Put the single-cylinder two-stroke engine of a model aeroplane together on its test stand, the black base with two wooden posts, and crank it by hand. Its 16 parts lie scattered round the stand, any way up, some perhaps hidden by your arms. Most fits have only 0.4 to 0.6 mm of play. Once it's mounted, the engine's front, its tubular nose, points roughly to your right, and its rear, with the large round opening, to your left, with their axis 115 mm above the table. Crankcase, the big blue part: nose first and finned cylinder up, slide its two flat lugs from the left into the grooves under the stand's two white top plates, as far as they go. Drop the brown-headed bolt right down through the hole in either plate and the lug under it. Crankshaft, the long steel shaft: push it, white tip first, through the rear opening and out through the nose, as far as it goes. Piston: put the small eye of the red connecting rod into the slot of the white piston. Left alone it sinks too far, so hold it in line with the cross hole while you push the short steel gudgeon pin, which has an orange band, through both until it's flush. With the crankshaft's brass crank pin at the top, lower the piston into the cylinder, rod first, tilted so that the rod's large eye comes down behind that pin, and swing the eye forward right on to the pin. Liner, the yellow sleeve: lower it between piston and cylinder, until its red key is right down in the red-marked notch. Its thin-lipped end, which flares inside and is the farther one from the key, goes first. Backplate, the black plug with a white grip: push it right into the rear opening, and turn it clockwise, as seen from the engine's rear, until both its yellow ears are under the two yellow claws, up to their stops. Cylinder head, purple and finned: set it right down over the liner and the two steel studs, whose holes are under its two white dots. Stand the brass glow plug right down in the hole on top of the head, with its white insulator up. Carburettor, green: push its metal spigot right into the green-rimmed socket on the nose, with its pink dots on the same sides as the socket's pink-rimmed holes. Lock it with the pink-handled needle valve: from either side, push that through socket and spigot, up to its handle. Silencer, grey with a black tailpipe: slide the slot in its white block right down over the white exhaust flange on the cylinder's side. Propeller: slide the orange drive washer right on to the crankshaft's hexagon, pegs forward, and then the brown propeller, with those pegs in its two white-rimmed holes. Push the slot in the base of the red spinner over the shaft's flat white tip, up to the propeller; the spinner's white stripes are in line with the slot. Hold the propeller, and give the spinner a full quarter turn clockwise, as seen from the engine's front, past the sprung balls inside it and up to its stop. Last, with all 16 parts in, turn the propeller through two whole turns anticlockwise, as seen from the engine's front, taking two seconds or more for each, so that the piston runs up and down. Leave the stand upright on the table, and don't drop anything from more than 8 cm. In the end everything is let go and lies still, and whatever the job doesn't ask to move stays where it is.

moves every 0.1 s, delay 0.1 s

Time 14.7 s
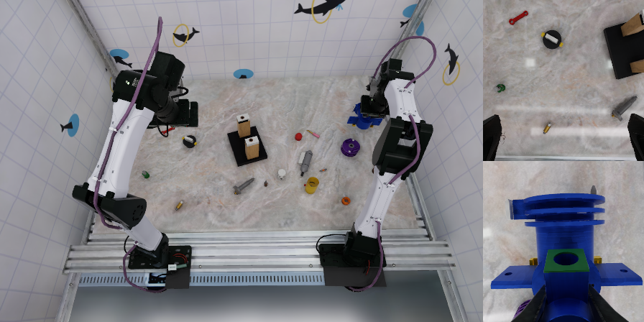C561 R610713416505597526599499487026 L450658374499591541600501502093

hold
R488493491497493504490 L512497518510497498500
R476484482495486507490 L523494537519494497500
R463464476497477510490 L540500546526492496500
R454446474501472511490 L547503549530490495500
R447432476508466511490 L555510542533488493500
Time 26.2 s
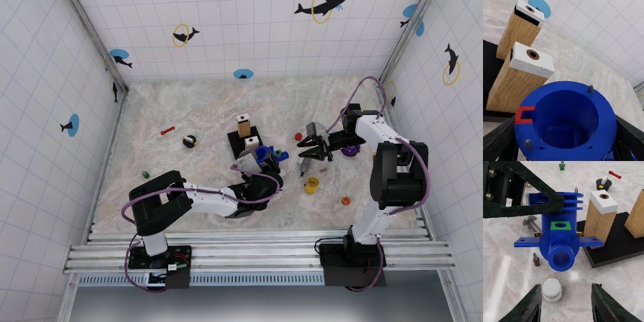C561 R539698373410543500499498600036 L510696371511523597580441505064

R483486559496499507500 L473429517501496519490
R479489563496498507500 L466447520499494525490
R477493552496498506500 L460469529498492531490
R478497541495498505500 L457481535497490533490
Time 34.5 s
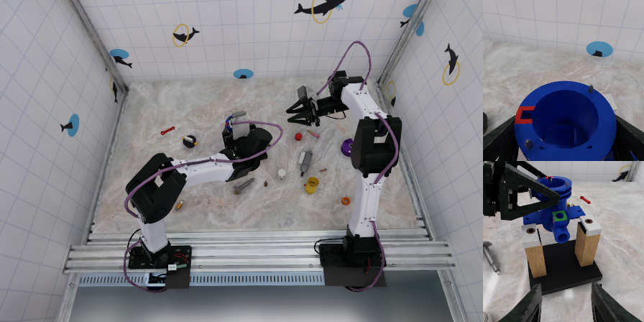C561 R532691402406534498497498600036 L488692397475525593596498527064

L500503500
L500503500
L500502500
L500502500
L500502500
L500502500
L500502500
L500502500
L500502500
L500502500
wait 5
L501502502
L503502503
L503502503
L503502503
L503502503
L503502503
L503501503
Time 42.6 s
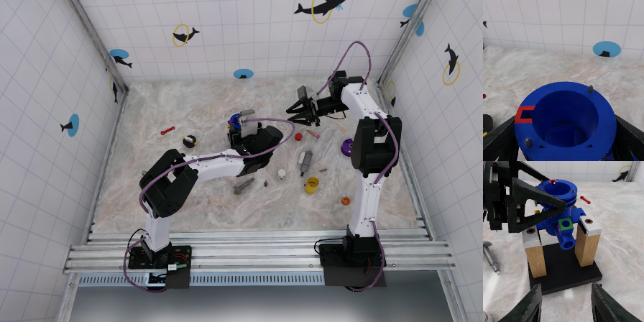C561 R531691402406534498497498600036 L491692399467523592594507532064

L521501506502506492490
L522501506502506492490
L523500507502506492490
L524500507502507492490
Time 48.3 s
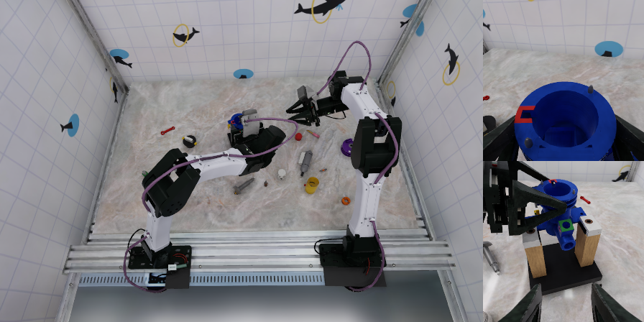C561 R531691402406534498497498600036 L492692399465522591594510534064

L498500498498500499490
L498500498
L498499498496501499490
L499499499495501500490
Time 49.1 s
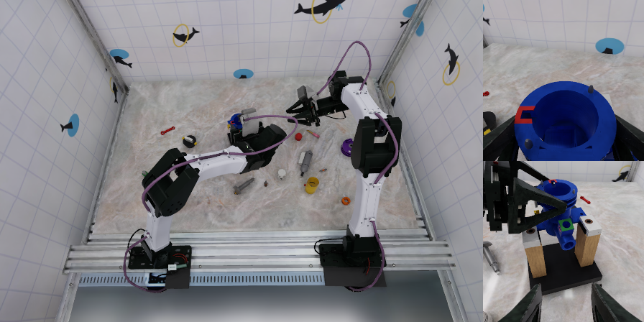C561 R531691402406534498497498600036 L492692399465525590594509534064

L500500499501501502490
hold
L501500499
hold
hold
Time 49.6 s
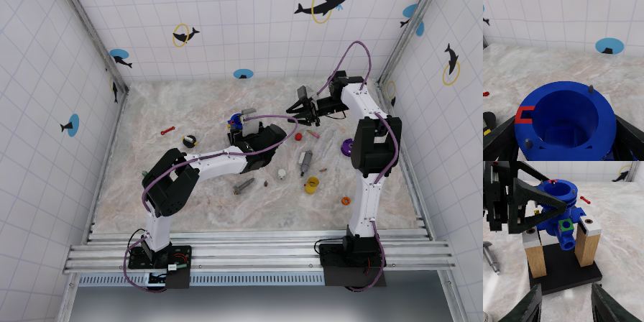C561 R531691402406534498497498600036 L492692399465525590594509534064

L500500500500500500490
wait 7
L502500501500501499490
L504499501501502498490
L506500502501502497490
L507500502502503496490
L509500503502503495490
L510500503502504494490
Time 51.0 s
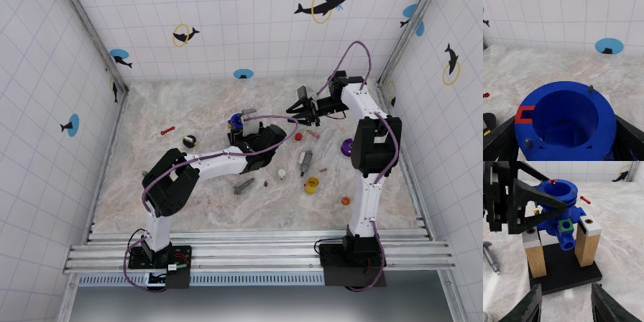C561 R531691402406534498497498600036 L492692399465524590594510534064

L500500500500500500490
hold
L500500499
hold
L500500499501500500490
L501500498503500501490
L501500497504500501490
L500500496505500501490
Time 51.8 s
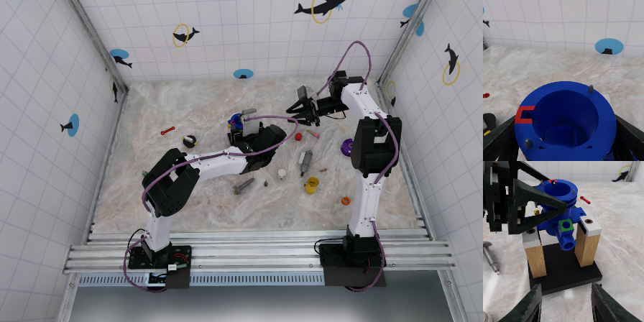C561 R531691402406534498497498600036 L492692399465524591594510534064

L500499497503500501490
L499499497500500500490
L500499497498500500490
L499499497497500499490
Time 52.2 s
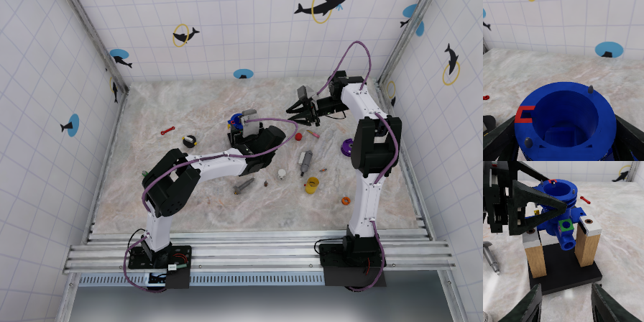C561 R531691402406534498497498600036 L492692399465521591594510534064

L499499498495500499490
L500499499494501499490
L502499500493501500490
L502499500493501500490
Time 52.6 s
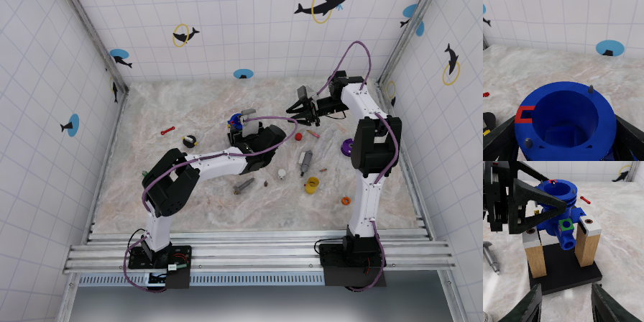C561 R531691402406534498497498600036 L492692399464524590593509535064

L502499500496501500490
L502499500499501501490
L502499500501501502490
L502500500502501502490
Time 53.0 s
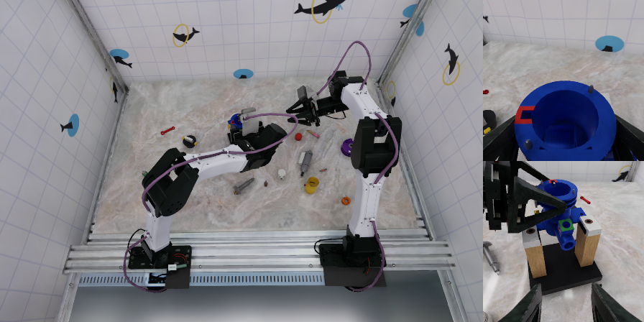C561 R531691402406534498497498600036 L492692399465527590594509534064

L502500500
hold
hold
hold
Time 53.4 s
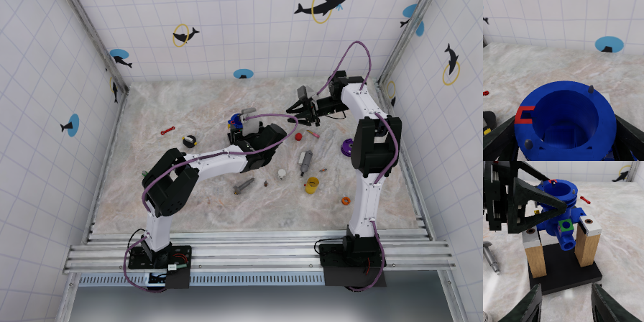C561 R531691402406534498497498600036 L492692399465526590594510534064

L500500500500500500490
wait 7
L500501500500501499490
L500501501501502498490
L500502501501502497490
L499503500501503496490
L499504500500503495490
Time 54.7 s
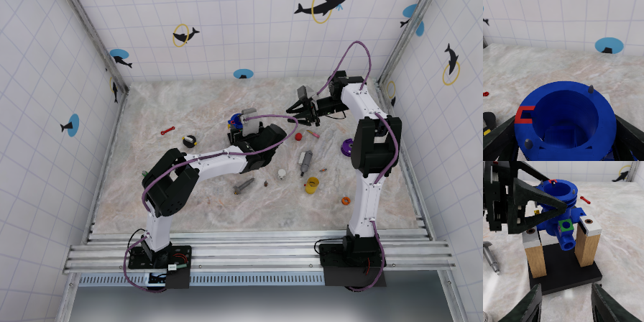C561 R531691402406534498497498600036 L492692399465525590594509534064

L499505500500504495490
L498506500499504495490
L498506500499504495490
L497507500498505496490
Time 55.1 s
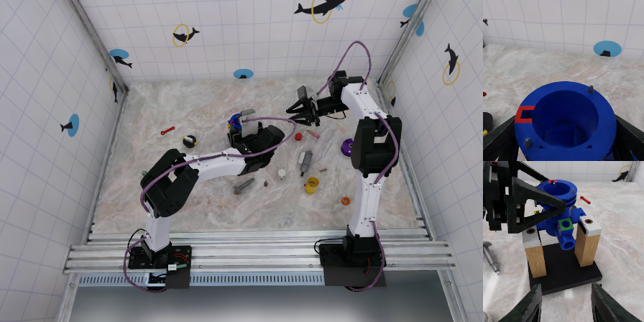C561 R531691402406534498497498600036 L492692399466523591594506533064

L498508500497505496490
L497510500497505496490
L496511498496505498490
L495511497496504500490
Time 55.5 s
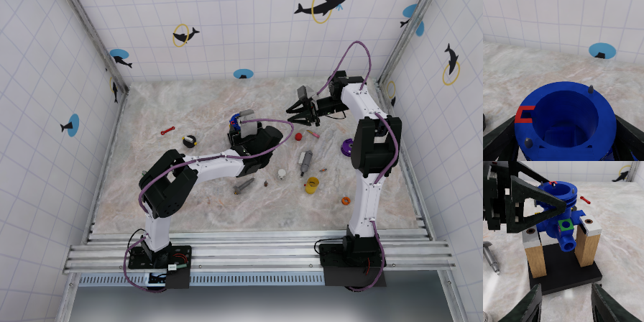C561 R531691402406534498497498600036 L492692399469523592595501532064

L495511497495504501490
L495511498495503502490
L494511498495503502490
L494511497495503502490
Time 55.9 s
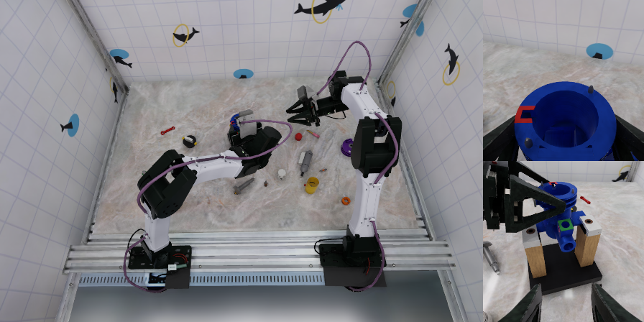C561 R531691402406534498497498600036 L492692399470523593595500530064

L494511497495503502490
L495511497495502503490
L496510497495502504490
L496510497495501504490
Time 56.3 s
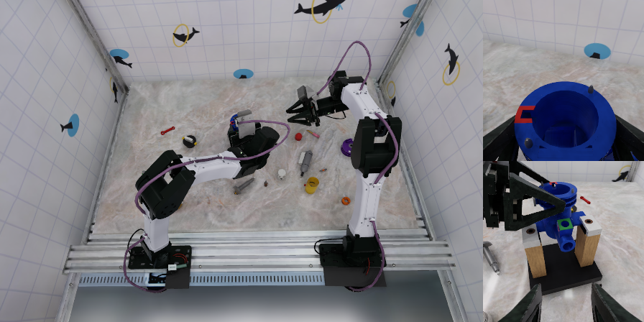C561 R531691402406534498497498600036 L492692399472523593596497529064

L496510497495501504490
L497509498496501504490
L497509498496500504490
L497509498496500504490
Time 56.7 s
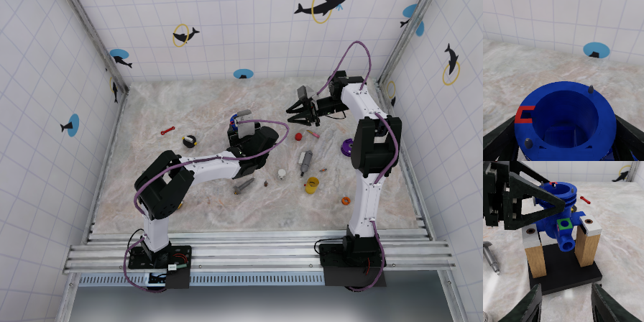C561 R531691402406534498497498600036 L492692399473524593596497528064

L497509498496500504490
L498508498497500504490
L499507498497500504490
L500505499498500504490
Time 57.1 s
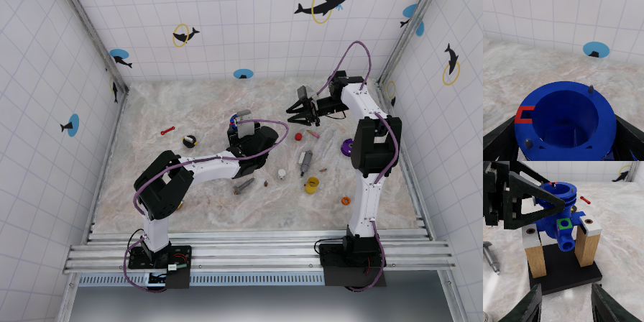C561 R531691402406534498497498600036 L492692399474525593596496528064

L500503499498500504490
L501502500499500504490
L502501500499499504490
L503500501499499504490
L504500502499499504490
L504500502499499504490
L505500503500499503490
L506500504
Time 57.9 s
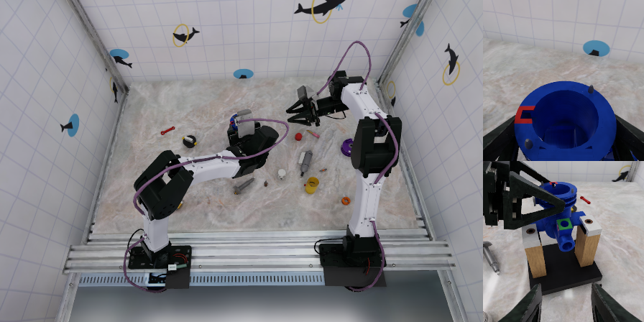C561 R531691402406534498497498600036 L492692399474525593596498528064

L506500504
L506500504
L506500504
L506500504
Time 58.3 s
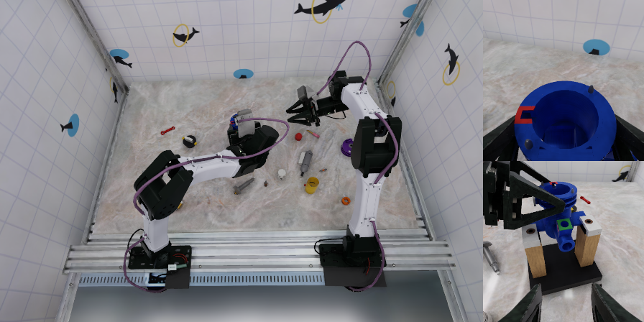C561 R531691402406534498497498600036 L492692399474526593596499528064

L505500504
L505500503
L504501503
L503501503
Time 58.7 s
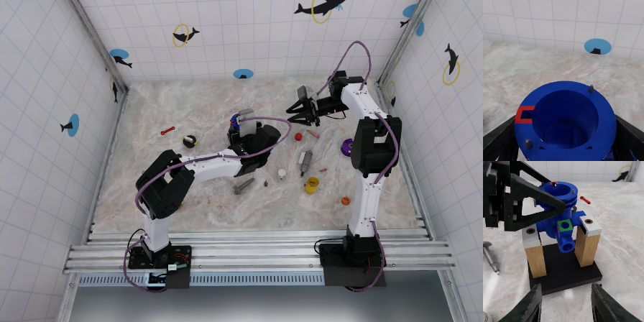C561 R531691402406534498497498600036 L493692399472526593596502528064

L503501503
L503501502
L502500501502499496490
L501499500503499494490
L501499499503500493490
L500499498503500492490
L501499498503500491490
L501498498503499491490
L502498499503499492490
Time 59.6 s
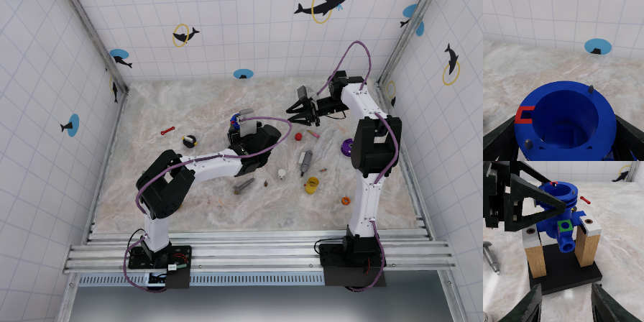C561 R531691402406534498497498600036 L493692399472526593596501528064

L504498499503500493490
L505498500502500493490
L507498500502500494490
L508498501502500494490
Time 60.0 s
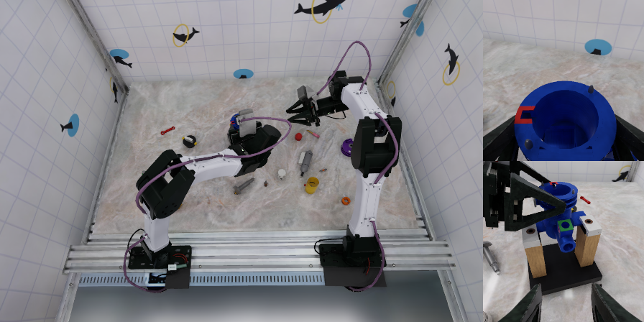C561 R531691402406534498497498600036 L492692399472526592596500529064

L510497501502501494490
L510498501502501494490
L509498501503501494490
L509498501503501494490
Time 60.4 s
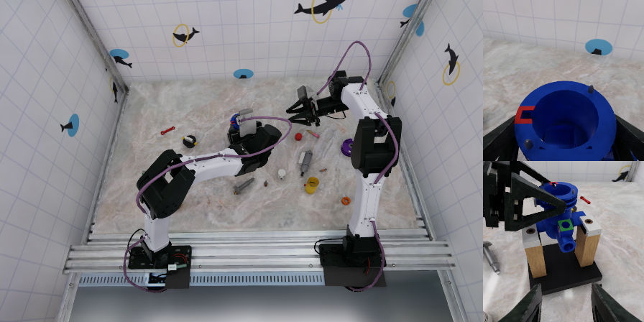C561 R531691402406534498497498600036 L492692399472526592596500530064

L509498501503501494490
L509498501503501494490
L509497501502501494490
L509497501502501494490
L508497501502501495490
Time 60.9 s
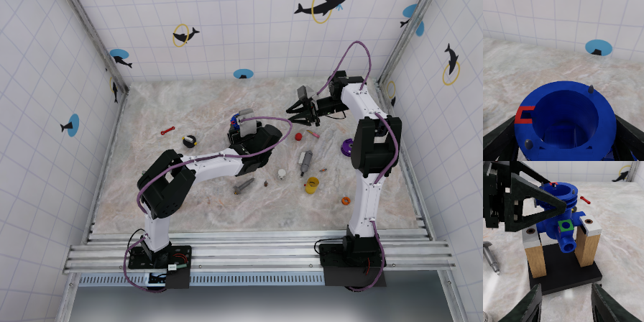C561 R531691402406534498497498600036 L493692399471526592595499530064

L506497501502501496490
L506498501502501496490
L506497500502501496490
L506497500501501496490
L506496500501501497490
L506495500501501497490
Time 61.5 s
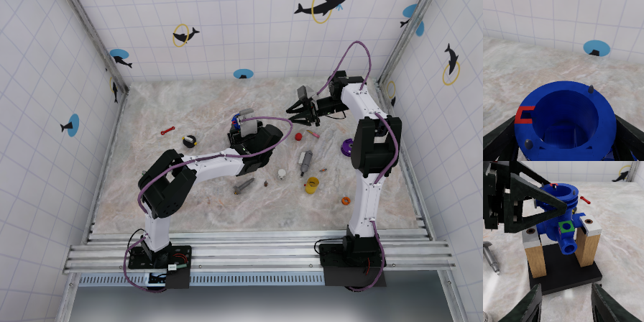C561 R531691402406534498497498600036 L494692399472526592595497530064

L506494500501501497490
L507494501501501497490
L508494501501501497490
L509495501501501497490
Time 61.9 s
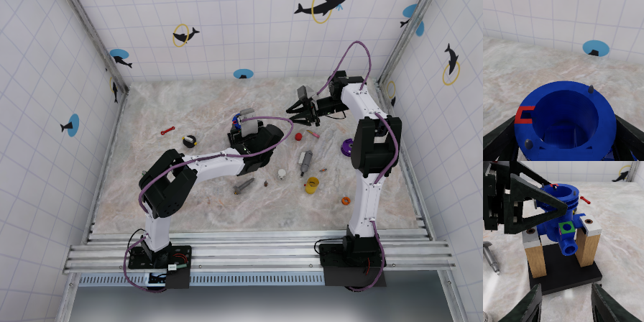C561 R531691402406534498497498600036 L494692399472526592595497530064

L509495501501501497490
L509494501501502497490
L509494501501502496490
L508494501501501496490
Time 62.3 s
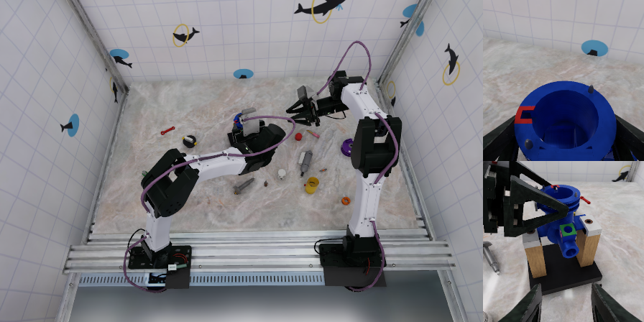C561 R531691402406534498497498600036 L495692400472526592595498530064

L508494501501501496490
L507494501501501496490
L505494500501502496490
L505494500501502496490
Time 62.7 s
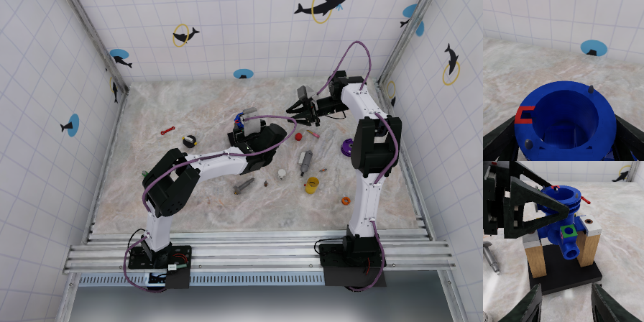C561 R531691402406534498497498600036 L496692400472526592595498530064

L505494500501502496490
L505494500501501496490
L505495500501502496490
L506495500501502497490
L507494501
L508494501501502498490
L509494501
L510494502500502499490
L511493502
L510493502
L508493501501502500490
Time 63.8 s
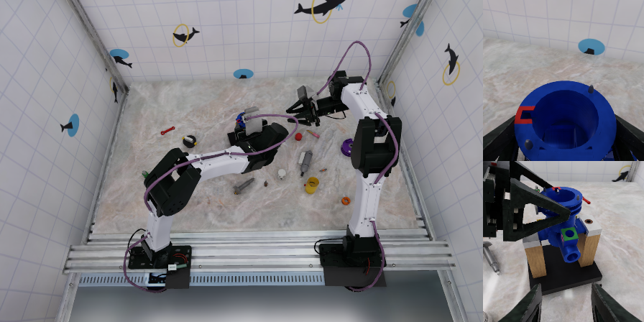C561 R531691402406534498497498600036 L498692400473527592596498529064

L506493501
L506493501
L506493501
L506493501
L506493501
L506493501
L506493501
L506493501
L504495500
L502498500501501500490
L501500500500500500490
L500500500
L500500500500500500514
L501500500500500500512
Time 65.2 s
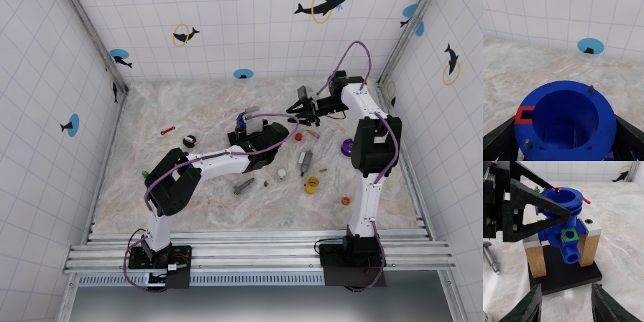C561 R531691402406534498497498600036 L498692401473527592596498529064

L500500500500500500511
L494498501501498503500
L493498501501498504500
L493498501501498504500
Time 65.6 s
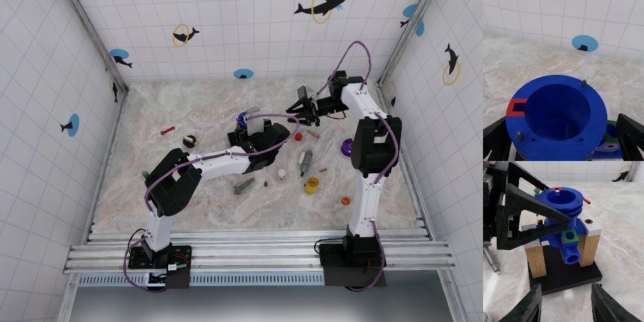C561 R531691402406534498497498600036 L500693400476529593596495527076

L494498501501498504500
L494498501500498504500
L494499501500498504500
L494498501501498503500
L495498501501498503500
L495498501501498502500
L495498501
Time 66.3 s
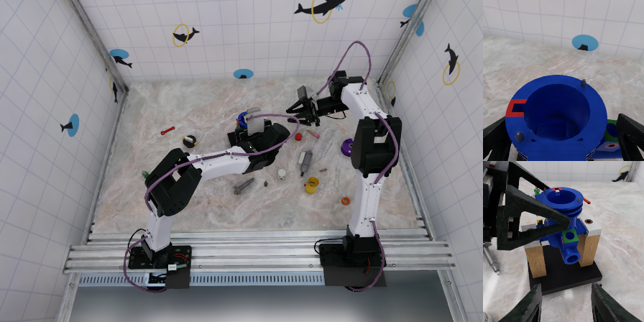C561 R531691402406534498497498600036 L500693400476529593597497526076

L495499501
L495499501
L496500500
L497501500
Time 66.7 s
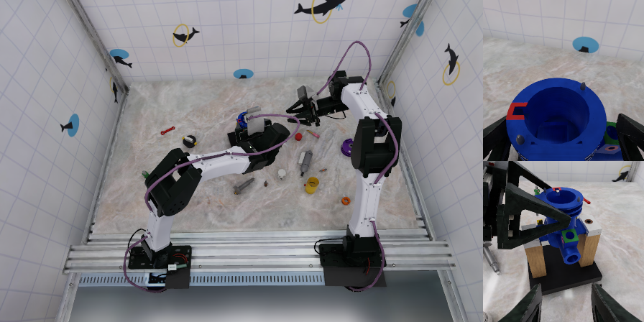C561 R531691402406534498497498600036 L500692400475528593596497527076

L497501500
L498502500
L499502499
L499502499
L499502499
L499502499
L499502499
L499502499
L499502499
L499502499
L499502499
L499502499
L499502499
L499502499
hold
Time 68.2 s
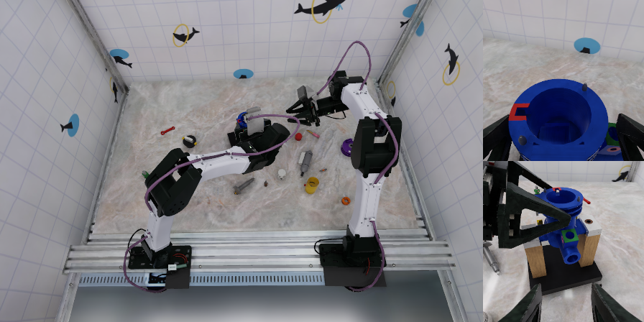C561 R531691402406534498497498600036 L499692400474527593596498527076

hold
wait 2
L499500485498499503500
L498500469496497505500
L503492458497498503500
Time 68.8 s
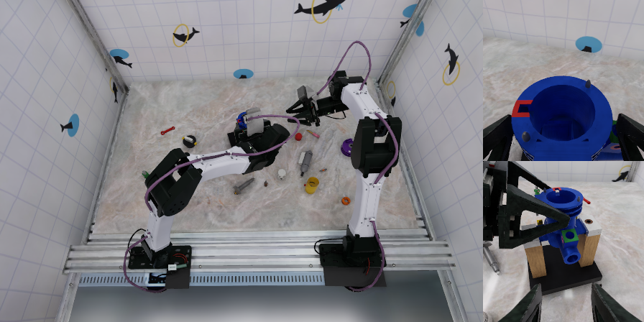C561 R531691402406534498497498600036 L499694399473528592596499528076

L510481452499500500500
L501473460499501498500
L489467469498500497500
L467469474493499497500
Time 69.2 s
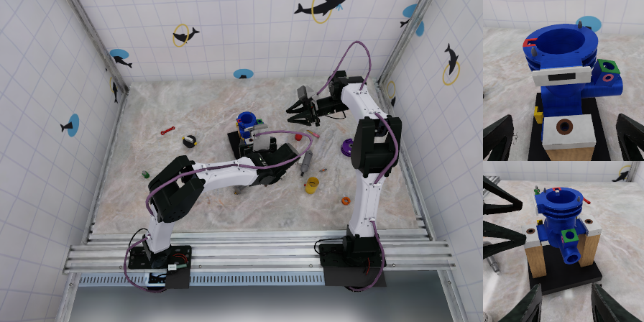C561 R531691402406534498497498600036 L502696385474532591597506525076

L451478474488500499500
R493509495497500493500 L443496478480503502500
R486518490495499486500 L441509485474504503500
R475528477493499476500 L443520504467506502500
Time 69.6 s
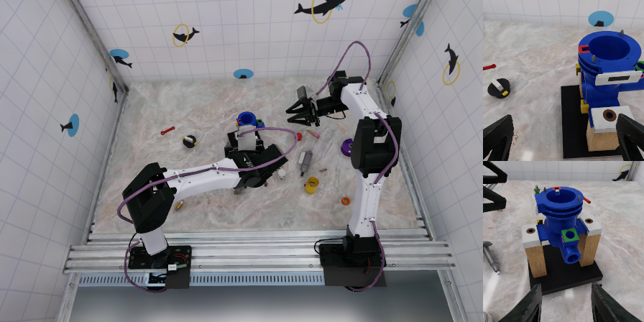C561 R531693401407536497497500600036 L489691378474541587596508525076

R468532467492498469500 L447526516462509501500
R469533457494501463493 L448525526461514496500
R473533455498503459493 L450521530462519491500
R482536451502508455492 L455507529470521485500
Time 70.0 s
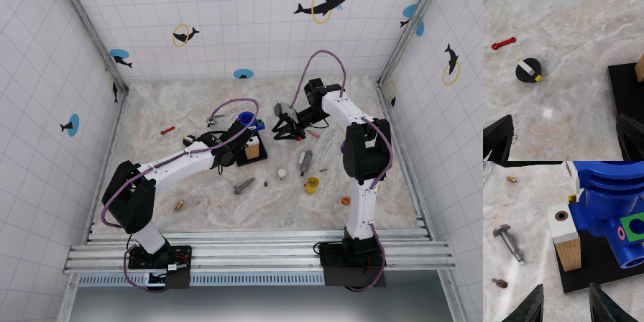C561 R518704387421559485491513599032 L466700386472568568596517523076

R489537453506511454500 L461493529479522481500
R499533456510513457494 L476484523489521482500
R507528462514514462500 L486481518495519484500
R513521474515513471500 L502482509499516488500
